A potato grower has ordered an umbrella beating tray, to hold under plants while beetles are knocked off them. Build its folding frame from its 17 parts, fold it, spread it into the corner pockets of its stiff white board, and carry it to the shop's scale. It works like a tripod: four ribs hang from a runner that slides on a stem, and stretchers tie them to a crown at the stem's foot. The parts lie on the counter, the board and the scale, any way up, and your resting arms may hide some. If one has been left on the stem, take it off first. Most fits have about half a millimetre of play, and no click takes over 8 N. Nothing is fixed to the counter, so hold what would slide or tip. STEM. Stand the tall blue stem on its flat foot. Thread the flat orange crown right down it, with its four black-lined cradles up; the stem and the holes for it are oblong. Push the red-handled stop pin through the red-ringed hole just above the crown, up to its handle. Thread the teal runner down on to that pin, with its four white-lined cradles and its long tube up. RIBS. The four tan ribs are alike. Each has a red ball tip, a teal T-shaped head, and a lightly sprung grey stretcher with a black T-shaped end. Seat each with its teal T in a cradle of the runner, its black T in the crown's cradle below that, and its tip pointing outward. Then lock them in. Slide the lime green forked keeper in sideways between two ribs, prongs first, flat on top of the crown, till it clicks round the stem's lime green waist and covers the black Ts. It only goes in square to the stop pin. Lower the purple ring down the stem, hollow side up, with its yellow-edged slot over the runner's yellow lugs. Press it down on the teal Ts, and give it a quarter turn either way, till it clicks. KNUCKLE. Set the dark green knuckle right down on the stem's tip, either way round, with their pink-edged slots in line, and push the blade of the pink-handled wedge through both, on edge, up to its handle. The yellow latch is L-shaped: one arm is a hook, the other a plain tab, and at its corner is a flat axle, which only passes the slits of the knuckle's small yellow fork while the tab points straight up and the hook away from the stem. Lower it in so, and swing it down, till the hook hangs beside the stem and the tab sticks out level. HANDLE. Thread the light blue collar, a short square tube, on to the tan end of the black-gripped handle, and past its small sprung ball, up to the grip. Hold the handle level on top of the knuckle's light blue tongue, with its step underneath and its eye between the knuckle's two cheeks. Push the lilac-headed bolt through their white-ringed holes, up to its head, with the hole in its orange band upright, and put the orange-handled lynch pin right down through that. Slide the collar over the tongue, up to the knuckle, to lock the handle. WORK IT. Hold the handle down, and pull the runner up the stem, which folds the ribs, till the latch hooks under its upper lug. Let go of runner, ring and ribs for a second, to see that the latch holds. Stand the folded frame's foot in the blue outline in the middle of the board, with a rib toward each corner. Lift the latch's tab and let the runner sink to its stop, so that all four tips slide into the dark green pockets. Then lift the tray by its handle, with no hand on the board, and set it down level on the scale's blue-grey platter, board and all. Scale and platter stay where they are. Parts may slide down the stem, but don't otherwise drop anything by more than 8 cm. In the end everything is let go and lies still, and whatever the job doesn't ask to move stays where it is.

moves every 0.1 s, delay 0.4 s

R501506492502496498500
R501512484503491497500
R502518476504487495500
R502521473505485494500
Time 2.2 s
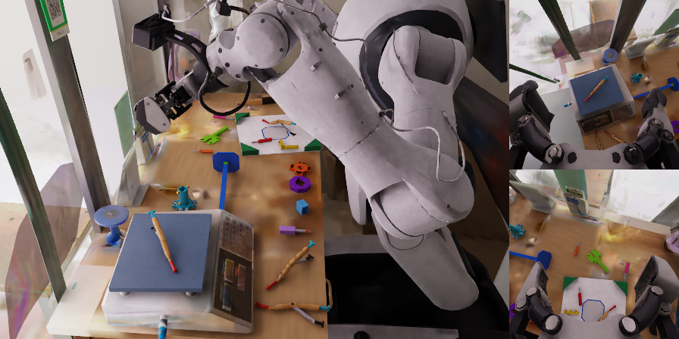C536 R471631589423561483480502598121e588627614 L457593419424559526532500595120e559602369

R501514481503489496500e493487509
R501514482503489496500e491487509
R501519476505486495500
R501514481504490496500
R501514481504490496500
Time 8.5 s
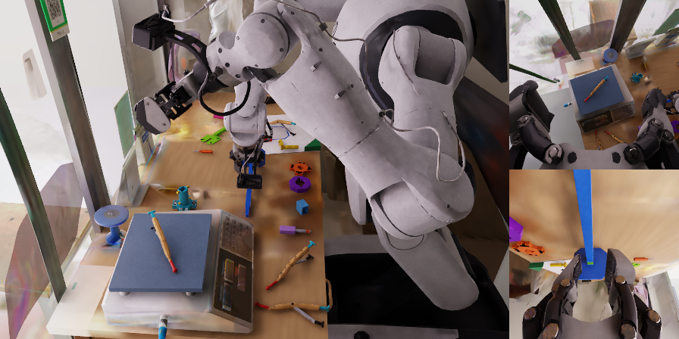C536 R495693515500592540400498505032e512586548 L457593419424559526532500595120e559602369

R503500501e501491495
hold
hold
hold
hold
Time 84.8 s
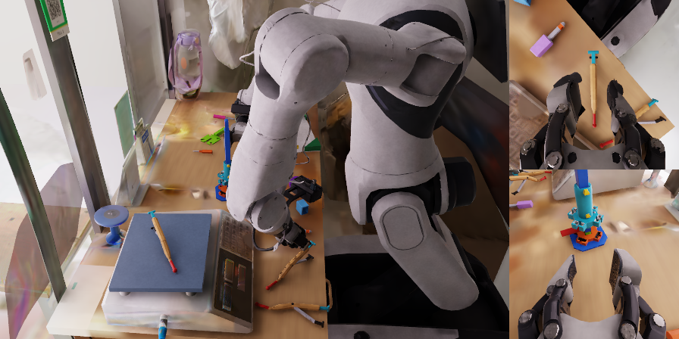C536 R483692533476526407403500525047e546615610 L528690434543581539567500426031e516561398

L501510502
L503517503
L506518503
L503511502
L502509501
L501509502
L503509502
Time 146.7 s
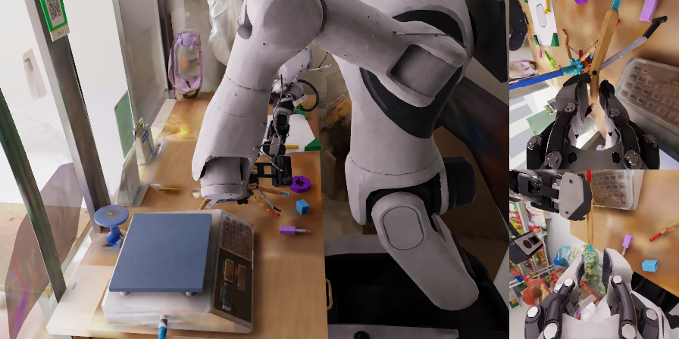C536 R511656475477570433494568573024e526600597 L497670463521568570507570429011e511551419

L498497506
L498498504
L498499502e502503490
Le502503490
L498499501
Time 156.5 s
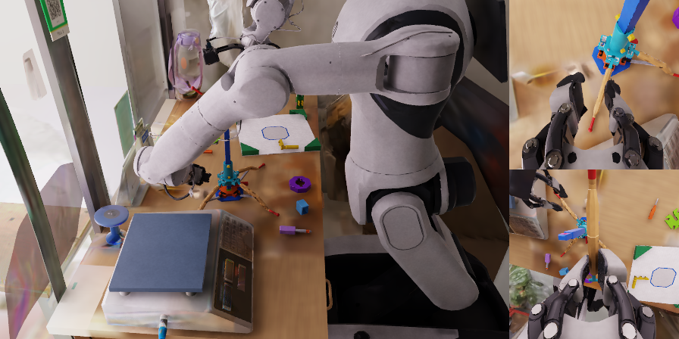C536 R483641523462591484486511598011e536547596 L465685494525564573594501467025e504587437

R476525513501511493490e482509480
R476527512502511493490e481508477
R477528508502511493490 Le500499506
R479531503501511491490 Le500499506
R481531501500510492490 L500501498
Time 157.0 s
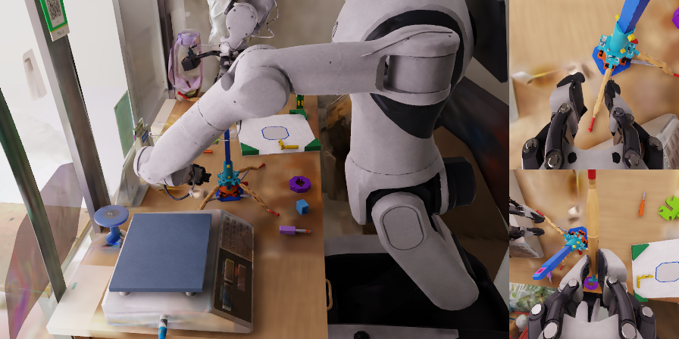C536 R471650532468594491509512599011e531550592 L465685494525564573594501467025e504587438

R485533496500510491490
R490535492500510489490e481526468
R493531491499508491490e485522470
R496530490499508491490
R500533487498509489490
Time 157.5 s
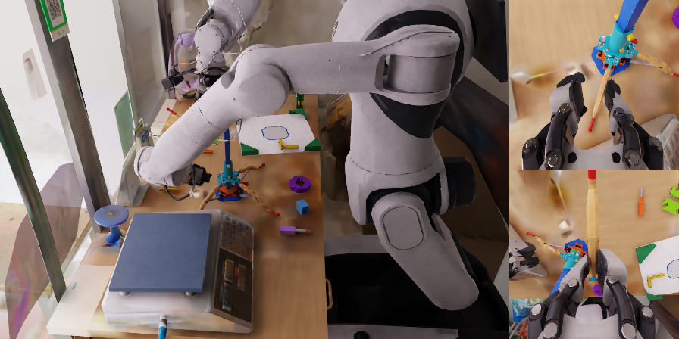C536 R460664534481598497529508595011e521558580 L465685494526564572594500466025e504587439

R502529488497507491490
R506529488497507491490
R509528488497508490490
R510528487496506491490
R505517494498503495490
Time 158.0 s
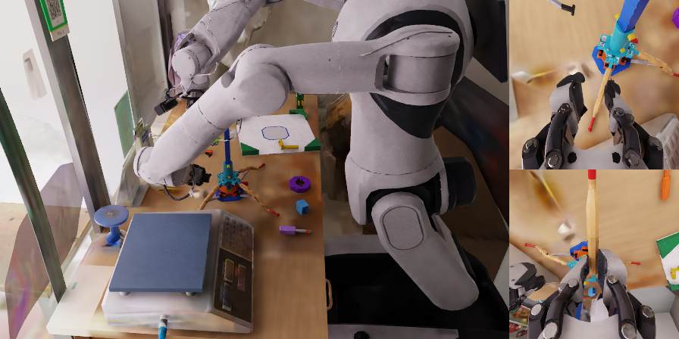C536 R459679528500600495545505589011e514572567 L465685493525564573594500467025e504587439

R505513496499503496490e499508487
R506512495498504496490e500508487
R506513497499503496490 Le500499506
R505511497499502497490 Le500499506
R504510496499502498490 L501502498
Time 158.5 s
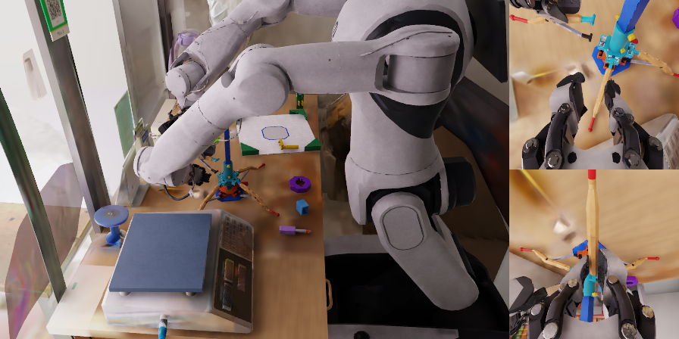C536 R462690522513598488554503584011e512584561 L465685493525564573594500467025e504587439

R504508497499501498490
R504506497499501498490
R503506498499501498490
R503506498499501498490e501505490
R503507498500501498490e501504489
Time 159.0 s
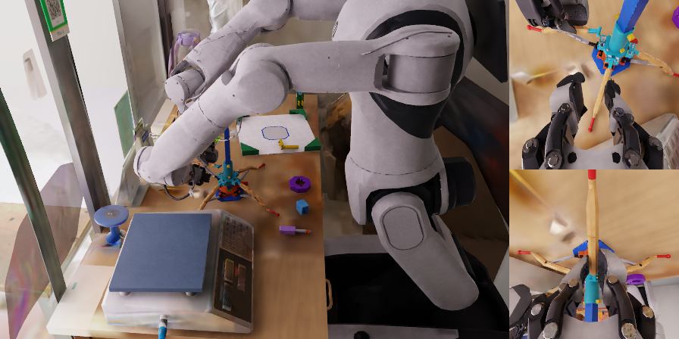C536 R465695520518597485558502581011e512588557 L465685494526564572594501466025e504587440

R501505501
R500502501
hold
hold
hold
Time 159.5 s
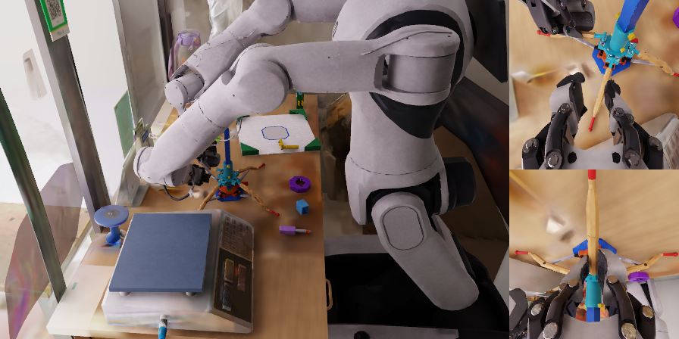C536 R467697518521596483560501580011e512590554 L465685493525564573594501467025e504587440

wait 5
R499501501501500501506
R499502501502501502500
R500502500
R501501499
R500502500
R500503500
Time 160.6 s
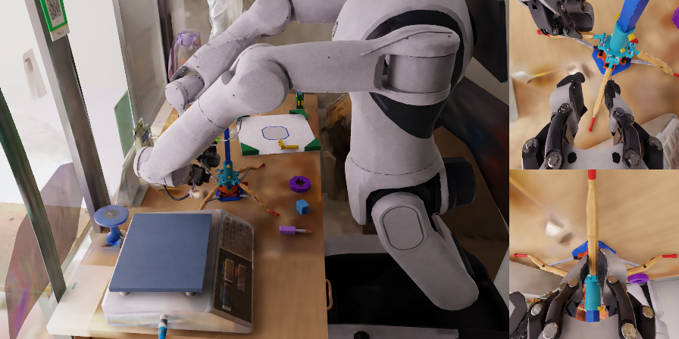C536 R466698519520597484560501580011e512590554 L465685493525564573594501467025e504587440

R500502499e500500492
R499501498e500499491
R499501499
R498501499
R500501498
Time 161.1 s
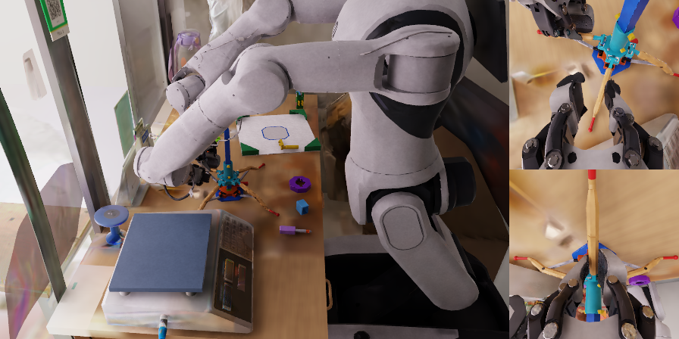C536 R466698519519597484561501579011e512590554 L465685493525564573594501467025e504587440

R500501497
R500501498
R500502498
R501502499
R502502500
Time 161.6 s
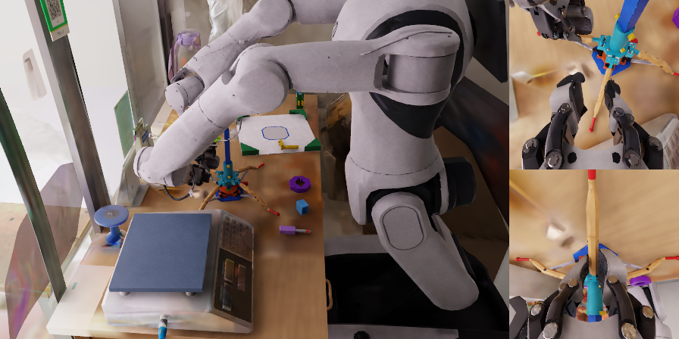C536 R466699518519597485561500579011e512590552 L465685493525564573594501467025e504587440

R502502501
R501501502
R501500501e500496497
R501500501e500495496
hold
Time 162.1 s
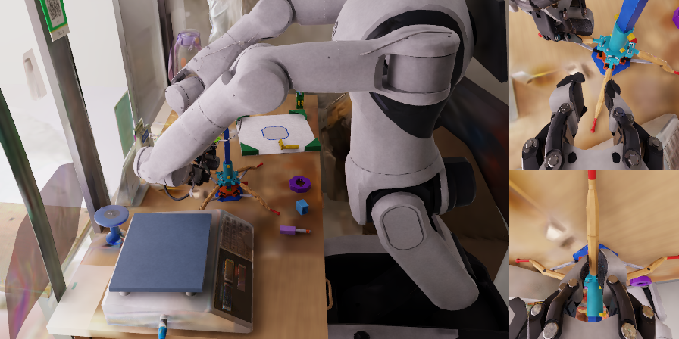C536 R466699518519597485561500579011e512591551 L465685493525564573594501467025e504587440

hold
hold
hold
R500500501499500500490
R499501502498502499490
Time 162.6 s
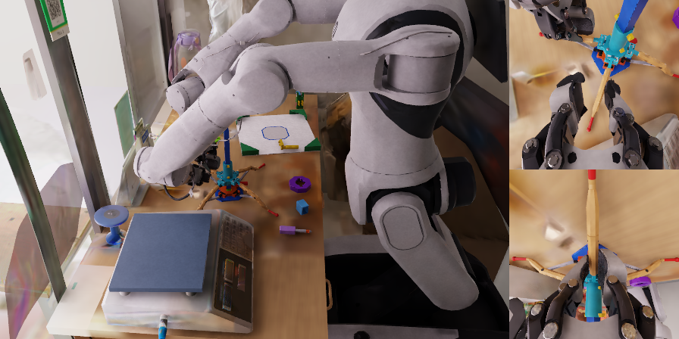C536 R466700519519597484561501579011e512590551 L465685493525564573594501467025e504587440

R499501501
R499502500
R499502499
R499502499
hold
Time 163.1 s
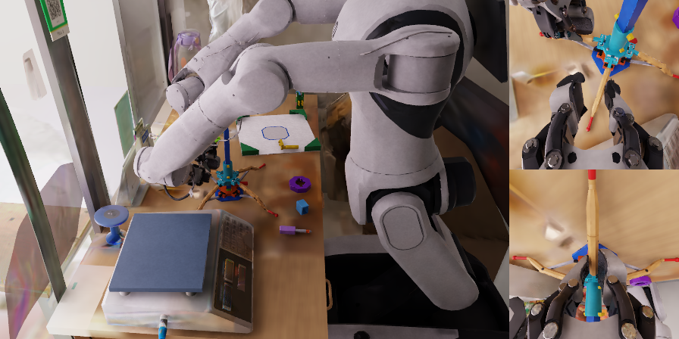C536 R466700519520597483562501579011e512590551 L465685493525564573594501467025e504587440

R500501500
R500502500
R500502500
hold
hold
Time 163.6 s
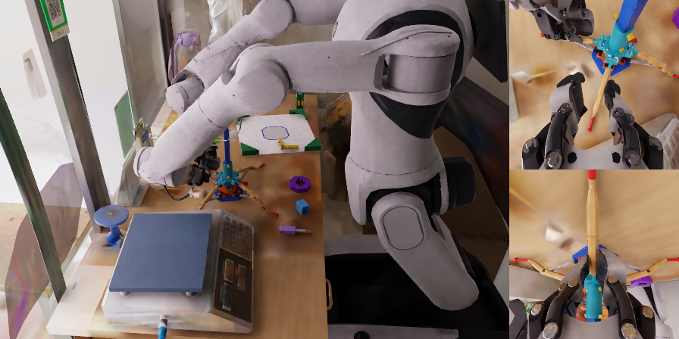C536 R466700519520596482562501578011e513591551 L465685493525564573594501467025e504587440

hold
hold
R499501500500500500514
hold
R500500500500500500496
R500499499500500500490
R500499500500500500494
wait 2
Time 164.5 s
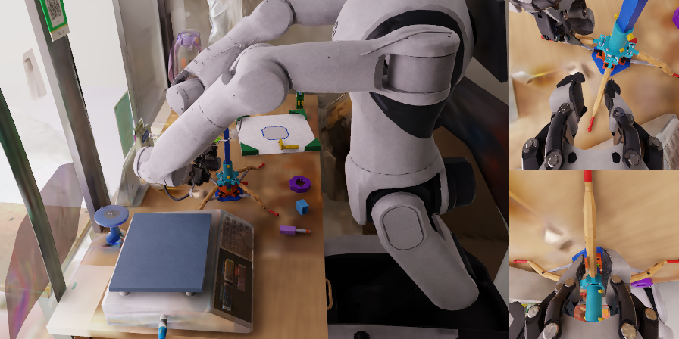C536 R466701519520596483562501578020e513592551 L465685493525564573594501467025e504587440

hold
R500500500500500500507
R500500500500500500507
R500500500500500500505
hold
hold
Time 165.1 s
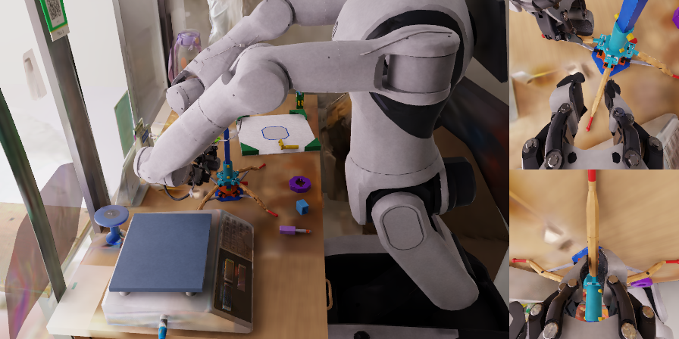C536 R466701519520596483562501578013e513592551 L465685493525564573594501467025e504587440

hold
R498492501
R497485502
R494474504
R493467506
R494478504
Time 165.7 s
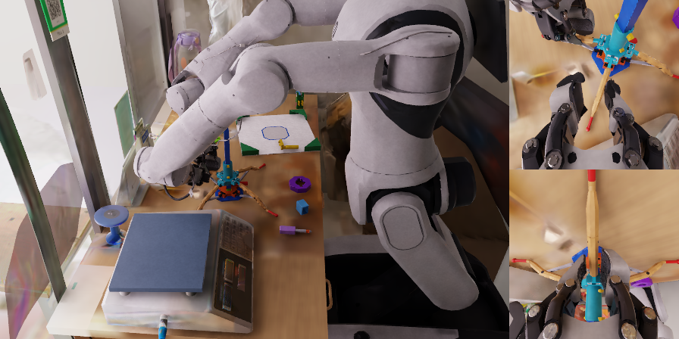C536 R466701519520596483562501578019e513591551 L465685493525564573594501467025e504587440

R497493502
R502501501
hold
hold
hold
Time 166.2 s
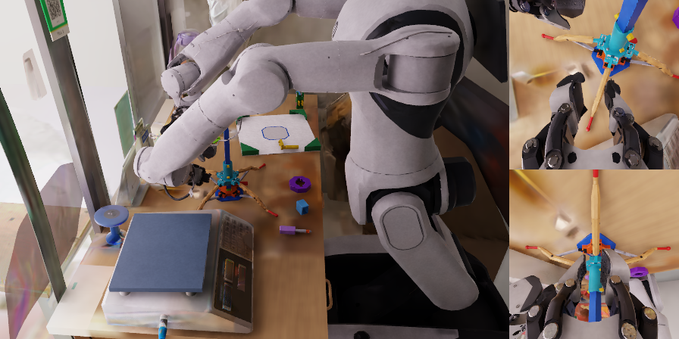C536 R463690521519597482562502578019e512583553 L465685493525564573594501467025e504586440

hold
R501501508499504500500 L506493503502496500500
R502502516498509499500 L512487506503491500500
R502501526498514499506 L518479508505487499505
R502501530497517500506 L522474511506484499505
R502500519498511500500 L517482507504490498500
R501500519498510500500 L518482507504491498500
R501500524497515500500 L518478509506485499500
R501500522498511500500 L517483507504491499500
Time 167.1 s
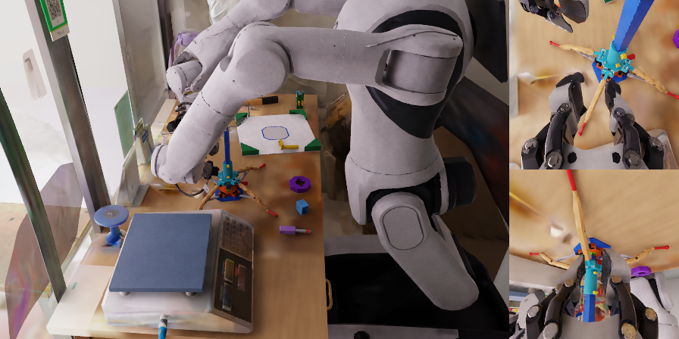C536 R465691528517596477573503568023e512581560 L470679497513560579598503481027e503575437

R502500519498510500500 L517483507504491499500
R501501524497515500500 L518477509506485499500
R501501521498511500500 L517484507504491498500
R501501522498511500500 L508494503
R501501526497515500500 L499498500
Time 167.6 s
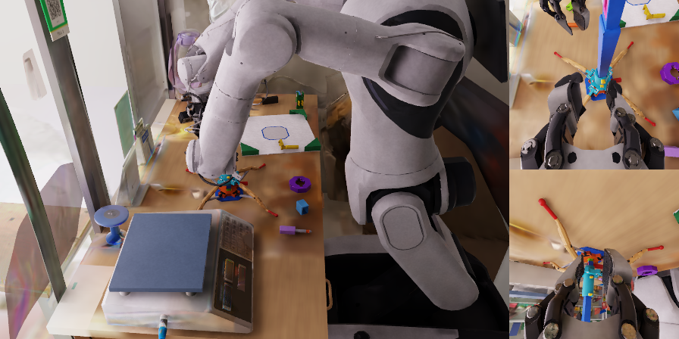C536 R466692539512595470586505551024e514578573 L478670501498553585600502502029e505563432

R502503535497518499506
R503503534497518499506
R502502534497518500500
R502502534497519500500
R503502534497519499500
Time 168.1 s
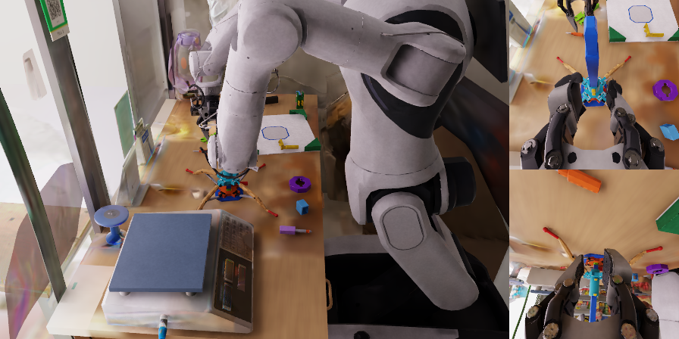C536 R467693551505593463596506528026e518577584 L483666503490550586599500512029e506558430

R503503534497518499500
R502502535497518500500
R503502535497518500500e520505526
R503503535497518500500e521507526
R502503532496519500500
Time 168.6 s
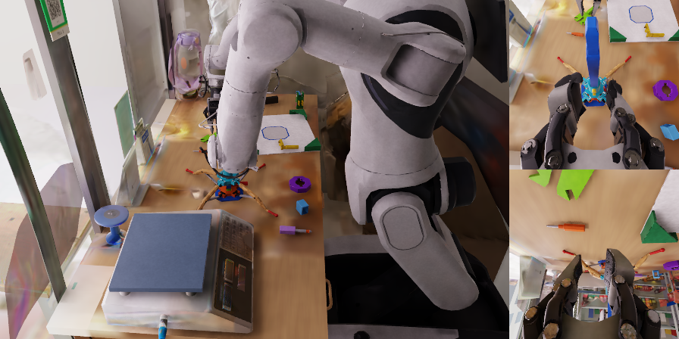C536 R469694568493590458600505494030e525577597 L482665503489550586599500512029e507558429

R503503530497517499500
R503503526498514499500
R502502522499511500500e516508515
R501502513500506500500e514508512
R500501509498505500500
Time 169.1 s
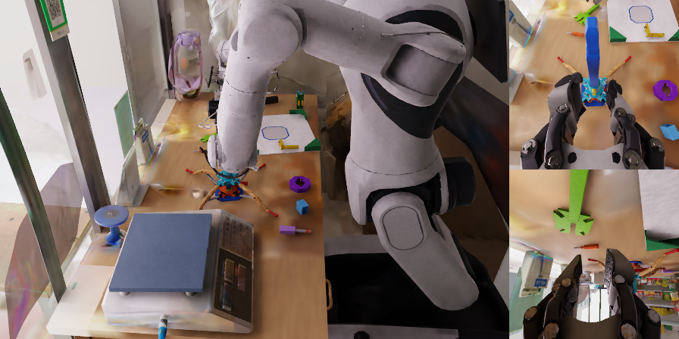C536 R470695585479588457593503462030e534579609 L482665503489550586599500512029e507558429

R500500509498506500500
R501501512499507500500
R501501509500505500500
R500501508500504500500
R500500507500504500500e510507507
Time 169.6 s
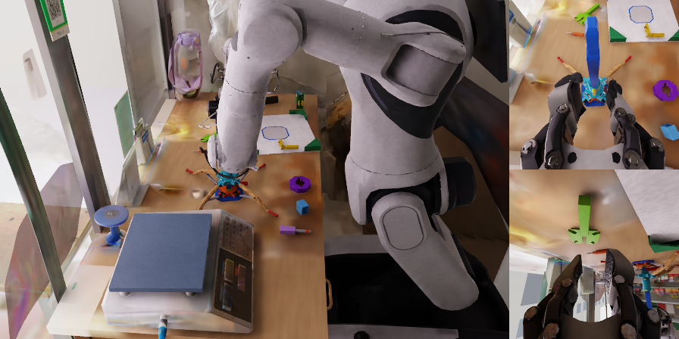C536 R471696593474587458586501449030e540582614 L482665503489550586599500512029e507558429

R500501508500504500500e512509508
R500501506499504500500
R500501505
R500500504
hold
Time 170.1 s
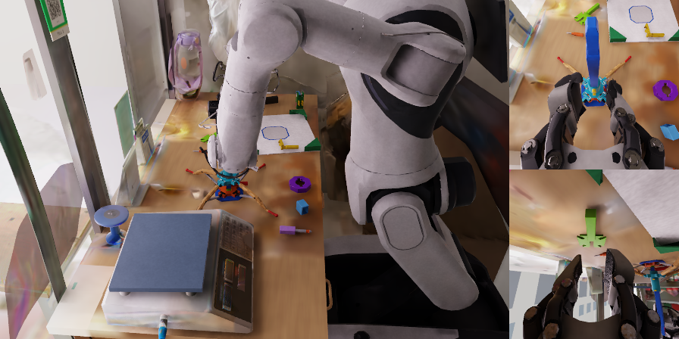C536 R471697597470587460581501442030e543583616 L482665503489550586599500512029e507558429

hold
hold
hold
R499490500500500500539
R499481500500500500539
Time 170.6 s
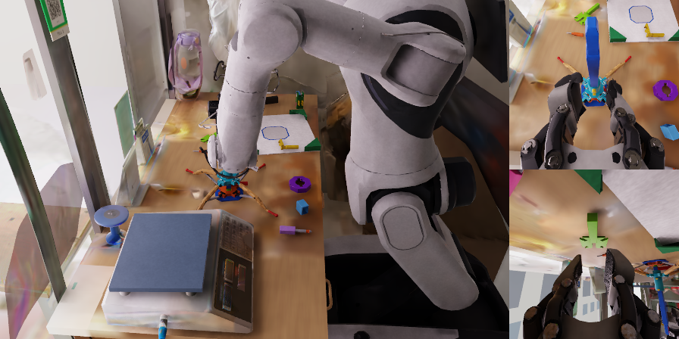C536 R472697598469586460580500440030e545584618 L482665503489550586599500512029e507558429

R498470500499500500526
R499464500499500500507e524490513
R497460500e527492513
R496459498
R496474497
R497490498
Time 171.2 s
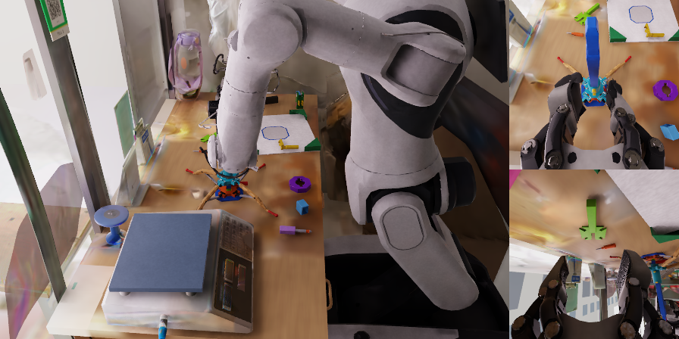C536 R472689599471587460580499440068e549580620 L482665503489550586599500512029e507558429

hold
hold
hold
R500515500500501500488
R500528501500501500488
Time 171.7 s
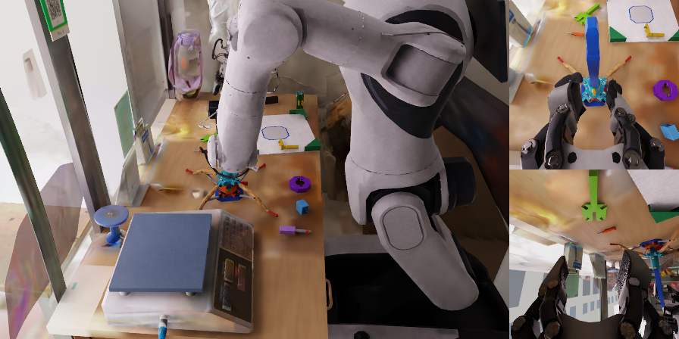C536 R472677599470586460580500440069e556578623 L482665503489550586599500512029e507558429

R502532501501500499492
R501520501
R501516500500499500474e497511499
R499516500500500500474e497513499
R501516500500500500484
R500513500
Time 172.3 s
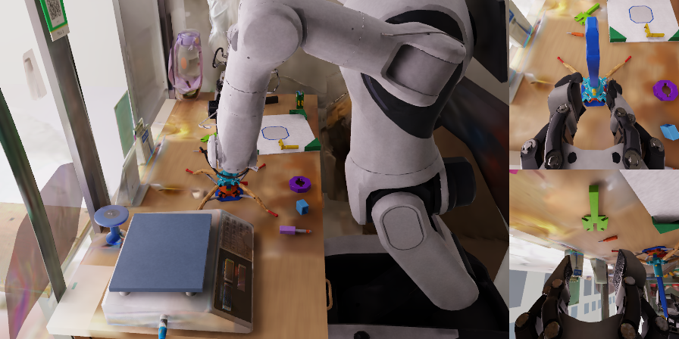C536 R471686599469586460579500439057e552581622 L482665503489550586599500512029e507558429

R500510500
R500509500
R499508500
R499507500
R499506500
